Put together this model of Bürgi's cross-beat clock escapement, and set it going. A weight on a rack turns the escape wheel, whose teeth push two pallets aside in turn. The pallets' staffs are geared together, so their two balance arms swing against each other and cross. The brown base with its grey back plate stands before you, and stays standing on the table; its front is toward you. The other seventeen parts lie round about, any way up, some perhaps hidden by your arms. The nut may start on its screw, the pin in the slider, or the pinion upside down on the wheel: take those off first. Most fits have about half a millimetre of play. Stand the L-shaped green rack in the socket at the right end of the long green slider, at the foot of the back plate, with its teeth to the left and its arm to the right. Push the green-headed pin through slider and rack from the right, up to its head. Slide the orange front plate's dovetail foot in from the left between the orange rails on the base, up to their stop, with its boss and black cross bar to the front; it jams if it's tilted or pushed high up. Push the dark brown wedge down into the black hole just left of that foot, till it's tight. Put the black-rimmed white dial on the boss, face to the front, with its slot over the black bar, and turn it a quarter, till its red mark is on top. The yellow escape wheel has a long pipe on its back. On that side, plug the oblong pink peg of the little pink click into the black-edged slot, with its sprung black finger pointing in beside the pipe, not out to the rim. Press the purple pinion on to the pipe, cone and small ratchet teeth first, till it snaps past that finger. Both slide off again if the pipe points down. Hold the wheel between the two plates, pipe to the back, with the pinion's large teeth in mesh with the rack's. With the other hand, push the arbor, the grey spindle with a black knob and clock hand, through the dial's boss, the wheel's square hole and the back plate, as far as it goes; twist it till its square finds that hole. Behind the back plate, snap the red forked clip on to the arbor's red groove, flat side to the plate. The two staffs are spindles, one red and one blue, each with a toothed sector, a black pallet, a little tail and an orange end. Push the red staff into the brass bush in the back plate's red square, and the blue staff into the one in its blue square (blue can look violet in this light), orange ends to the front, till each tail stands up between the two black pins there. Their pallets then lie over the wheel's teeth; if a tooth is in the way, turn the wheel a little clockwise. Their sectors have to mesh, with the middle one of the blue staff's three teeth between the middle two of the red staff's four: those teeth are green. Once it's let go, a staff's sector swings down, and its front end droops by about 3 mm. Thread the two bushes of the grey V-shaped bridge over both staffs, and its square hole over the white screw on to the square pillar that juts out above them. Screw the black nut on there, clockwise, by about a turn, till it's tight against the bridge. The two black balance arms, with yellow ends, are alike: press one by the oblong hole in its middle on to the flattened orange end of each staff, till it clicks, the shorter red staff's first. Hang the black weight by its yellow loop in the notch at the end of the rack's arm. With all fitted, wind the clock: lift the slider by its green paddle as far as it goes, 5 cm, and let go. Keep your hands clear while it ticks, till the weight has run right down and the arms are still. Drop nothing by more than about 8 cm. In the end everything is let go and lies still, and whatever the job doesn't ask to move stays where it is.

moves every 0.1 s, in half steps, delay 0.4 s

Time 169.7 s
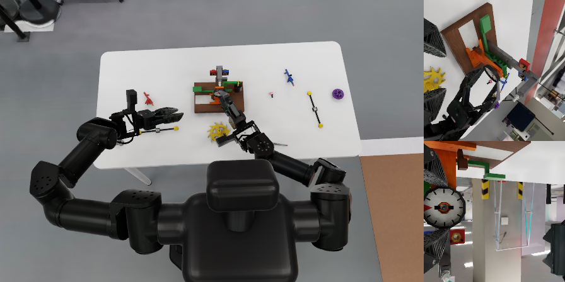C572 R504784395449500586499400500059e595749287 L466775368585538538553442439044e386709273

R502502499
R501500502
hold
R502500503
R501500504
R501500504
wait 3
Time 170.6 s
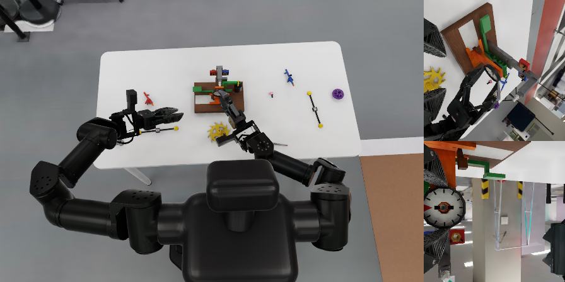C572 R504784396449500586499400500059e595749287 L466775368585538538553442439044e386709273

R501500504
R502500506
R502500506
R501500507
R501500504
hold
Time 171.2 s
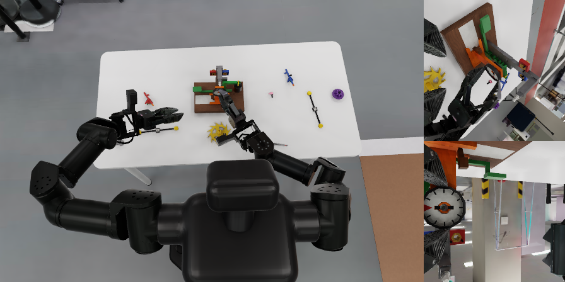C572 R504784396449500586499400500059e595749288 L466775368585538538553442439044e386709273

hold
hold
R501500502500500490490
R501500502500500477490
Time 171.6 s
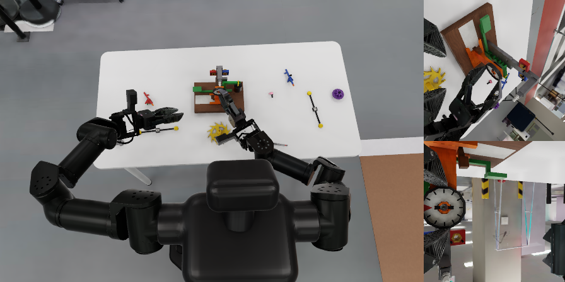C572 R504784397449500586499400500059e595748289 L466775368585538538553442439044e386709273

R502500499501500469490
R502500499503500465490
R502500499502498463490
R502500499502498463490
R502498499502500463490
R502500499502500463490
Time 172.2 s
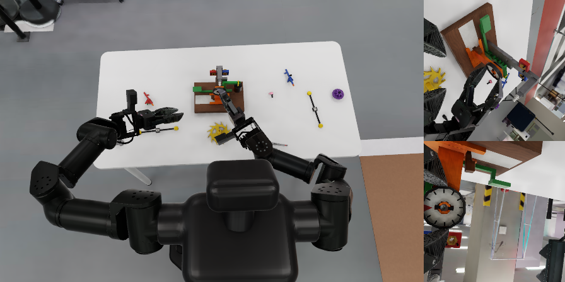C572 R504784397451511586478402500059e596746291 L466775368585538538553442439044e386709273

R502498499502498463490
R503498500502498463490
R501498502502500463490
R501498502502500463490
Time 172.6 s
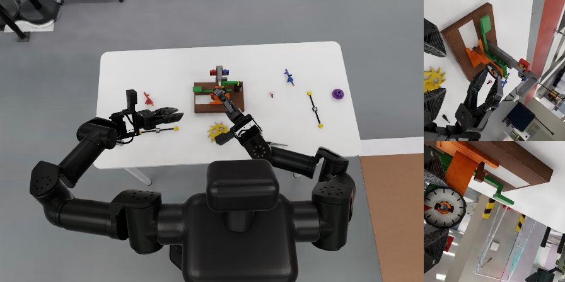C572 R504785397455524586452412499059e598743296 L466775368585538538553442439044e386709273

R501498502502500463490
R501498502502500463490
R501498502503500465490e492486522
R501498502503498465490e489486521
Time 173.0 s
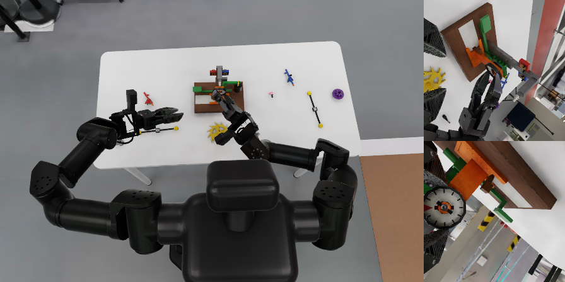C572 R504785397463535586430428499059e598738302 L466775368585538538553442439044e386709273

R501500502500500464490
R501498502500500464490
R501498502502500463490
R501498502502500463490
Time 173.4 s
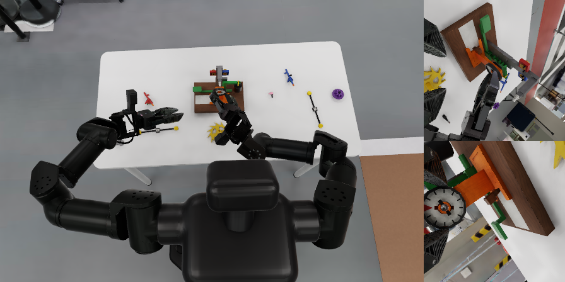C572 R504785397473543586414450498059e595734307 L466775368585538538553442439044e386709273

R500498503502500463490
R501498504502498463490
R500498503502498468490
R501498502503500472490
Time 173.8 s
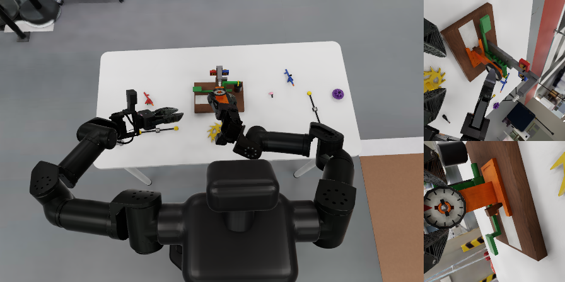C572 R505785397486549586403474498059e591730313 L466775368585538538553442439044e386709273

R501498502500500484490
hold
hold
hold
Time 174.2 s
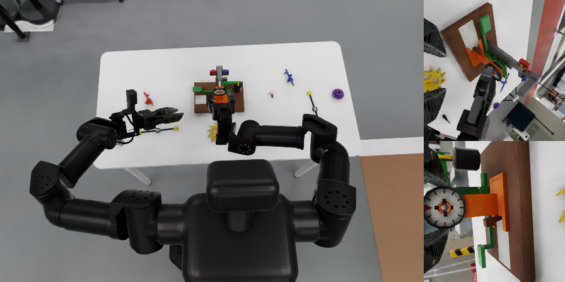C572 R505785397497550587400498498059e587727317 L466775368585538538553442439044e386709273

hold
R501500502500500500514
R500498500500500500508
R500498500500500500506
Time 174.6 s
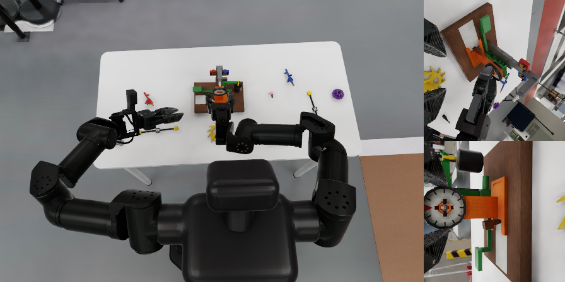C572 R505785397498550586400500497059e585726318 L466775368585538538553442439044e386709273

hold
hold
hold
hold
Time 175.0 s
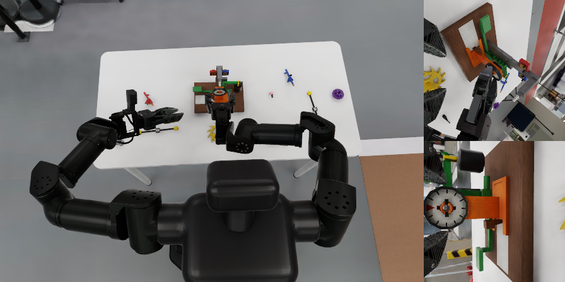C572 R505784397498550587400500498066e586726318 L466775368585538538553442439044e386709273

hold
R503488478
R501476456
R506474449
R514476450497498500500
R533494474494498499500
R543508497494498499500
R553516506493500498500
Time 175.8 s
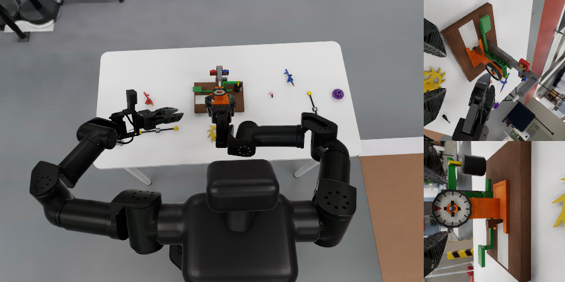C572 R505781390498550586400500498066e589725318 L466775368585538538553442439044e386709273

R549516504493498498500
R552514505494498499500
R555516505494500499500
R556518507492500499500
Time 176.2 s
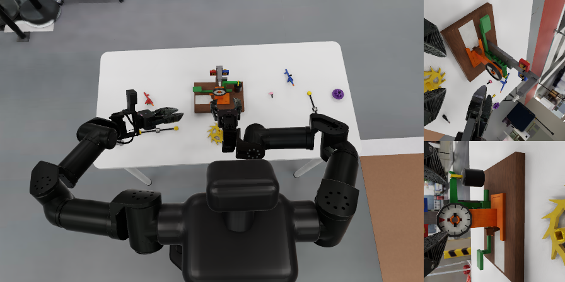C572 R513781387497554584400500496066e596723316 L466775368585538538553442439044e386709273

R556518507492500499500
R557514508493500498500e541492478
R556514507493498498500e540492476
R555516505492500499500
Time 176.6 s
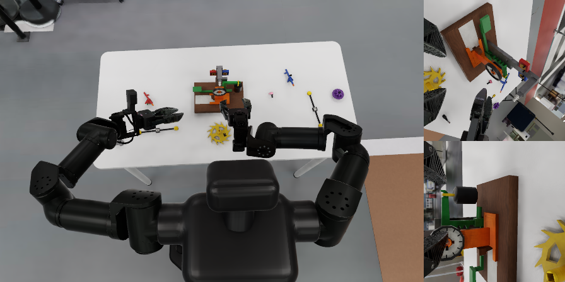C572 R523785388495558581400500495066e605720313 L466775368585538538553442439044e386709273

R555518505492500499500
R549514507
R552512508494500499500
R552516505492500499500
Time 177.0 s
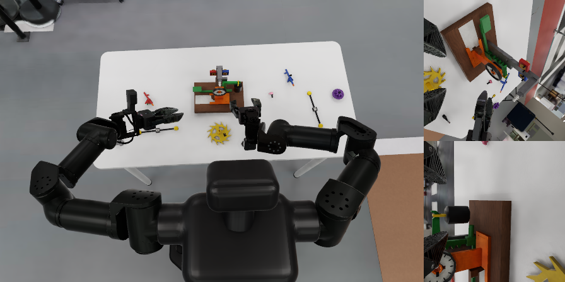C572 R534788389495563578400501493066e612718309 L466775368585538538553442439044e386709273

R557514508493500498500
R559514510493500498500
R560516509493500498500
R559516510493500498500
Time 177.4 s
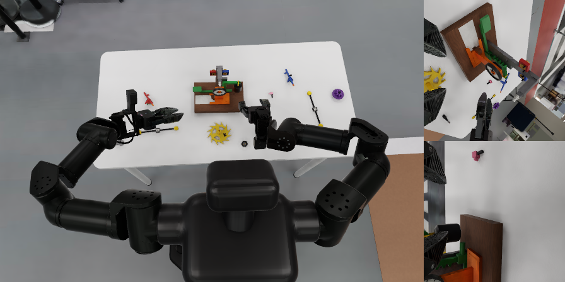C572 R543791390494567574400500492066e618714306 L466775368585538538553442439044e386709273

R560516509493500498500
R557514508493500498500
R556516507493500498500
R559516507492500499500
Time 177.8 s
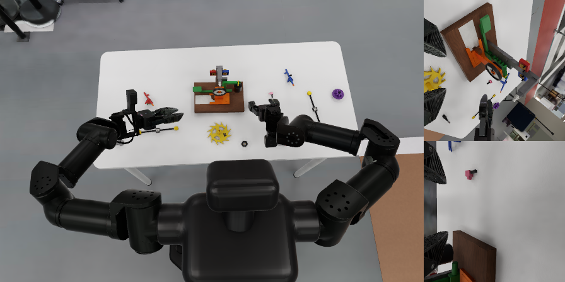C572 R553795391493571570400500491066e623711303 L466775368585538538553442439044e386709273

R565520508492500499500
R545510508e510500487
R520504502e504506492
hold
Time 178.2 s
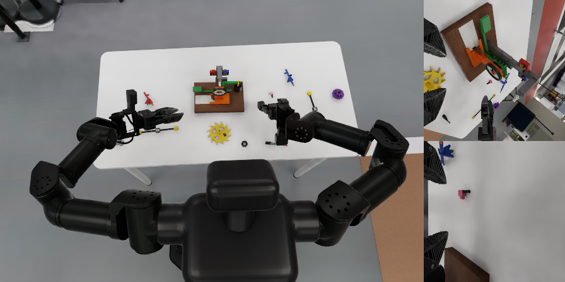C572 R564798392493575566401500489066e626708300 L466775368585538538553442439044e386709273

hold
hold
hold
hold
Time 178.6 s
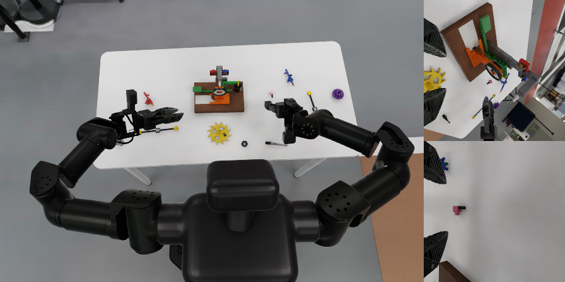C572 R569799393493576565401500489066e628708299 L466775368585538538553442439044e386709273

R500508510500500500460
R498518517499500498460
R494522518497498500463
R490522516498496501482
R495522517498498501492
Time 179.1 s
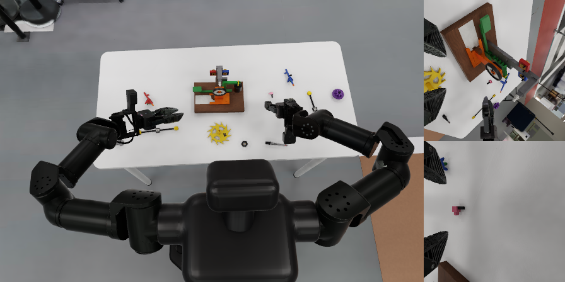C572 R570800393494576565401501490057e627708299 L466775368585538538553442439044e386709273

R494524518
R492524516
R491522512
R493518511
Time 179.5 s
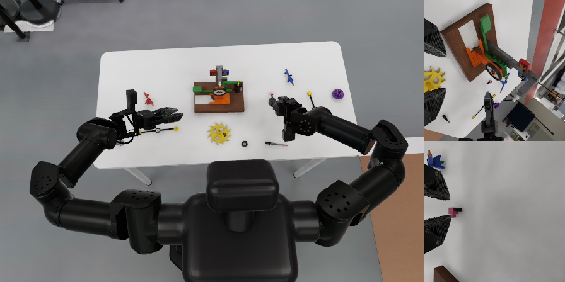C572 R569804397493576564401500488021e624710302 L466775368585538538553442439044e386709273

R495514509
R495512507
R495512507
R493514508
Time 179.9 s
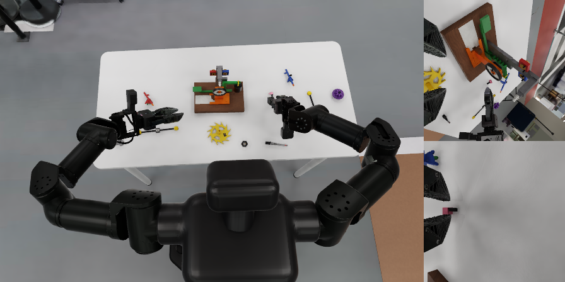C572 R569808401493577564401500488020e621712304 L466775368585538538553442439044e386709273

R492512506
R494508502
R496504501
R496502498
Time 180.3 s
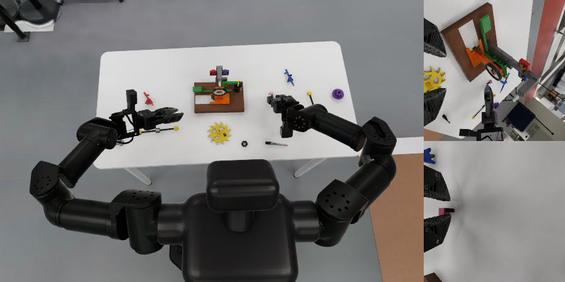C572 R569809402493577564401500488020e620713305 L466775368585538538553442439044e386709273

R496500498
R496500498
R496502498
R496502498
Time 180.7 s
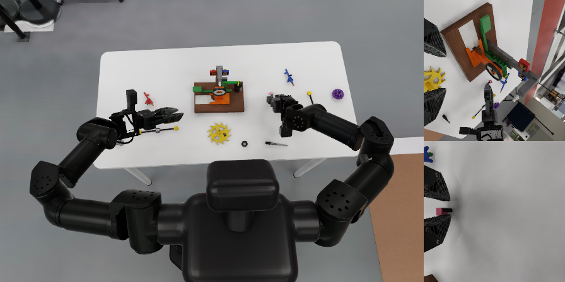C572 R568811403493577564401500488020e619713306 L466775368585538538553442439044e386709273

hold
hold
hold
hold
R500500500500500500480
R500500500500500500480
R500500500500500500488
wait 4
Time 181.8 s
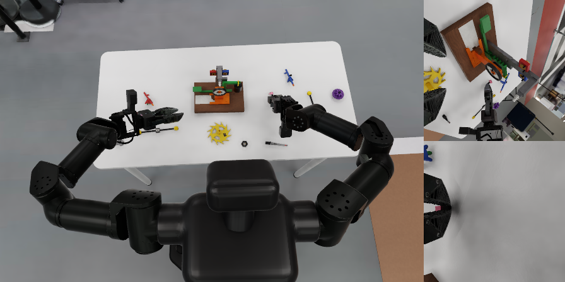C572 R568811403493577564401500488006e619713306 L466775368585538538553442439044e386709273

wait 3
R500478500 L518484494503506508482
R500458500 L536468487506512513482
R478442495508494497496 L541458488507514512487
R454438483516490495496 L535464490509512511495
R422458465522484493496 L533468490506512511500
R407478453527480492496 L534468488506512511500
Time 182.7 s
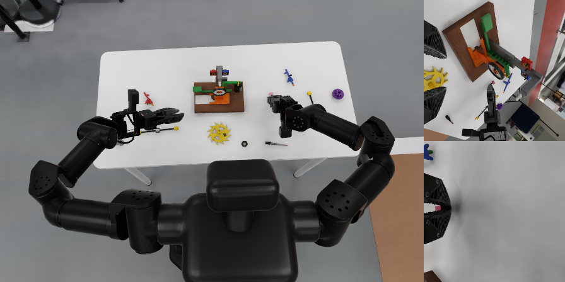C572 R567808402492577563401500488006e620713305 L469773367584542535554445436031e386708273

R400488441525476490496 L534464491509512511500
R405486440525478490496 L537466489506514511500
R411478445527478492496 L535466490506512511500
R415476444525478490496 L534466491507512509500
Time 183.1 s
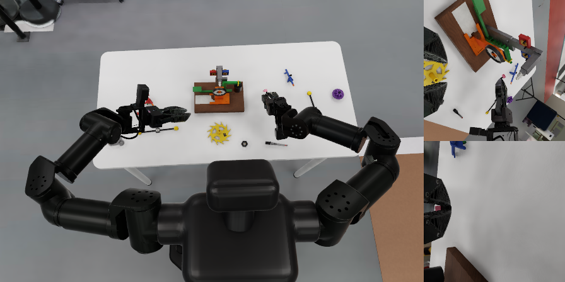C572 R554797397490565575403510478005e621712304 L475767364583548530553453429027e386705275

R426470449525478490496e488528491 L535468490507512509500
R428466450527476492496e490526490 L535468490507512512500
R440464450527480492496 L535466490507512512500
R444460448527480489496 L537464492507512509500
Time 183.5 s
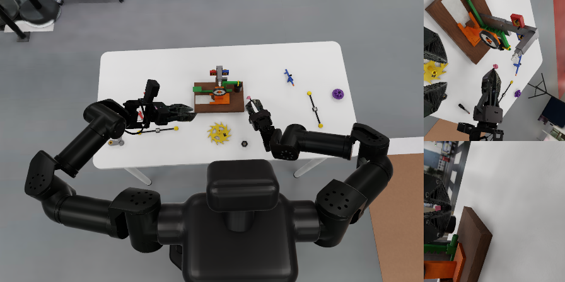C572 R536792387482550585409524467005e619718304 L482761362581553524550460423027e386705278

R450456450527478489496 L535466490506512511500
R454450452527478489496 L534466488506512511500
R469454464523482490496 L535464490507512509500
R476460470519486492496 L535466490506512511500
